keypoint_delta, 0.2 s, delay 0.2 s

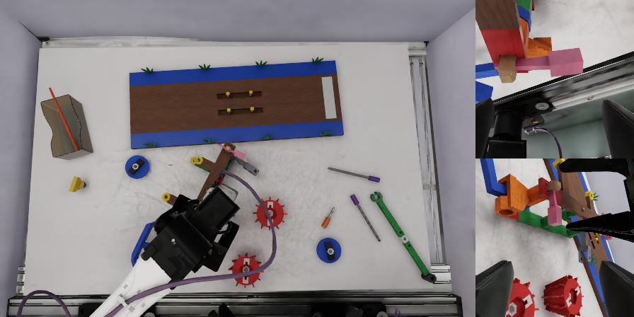R -38 651 -241, -62 19 76, 32 -82 47, 69. L -90 681 -100, 1 100 -2, 89 -1 -46, 83. Camera 841, 1 99 13, 100 -1 0

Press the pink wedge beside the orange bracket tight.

R500500500499504498501496502 L499495503506502504496500504
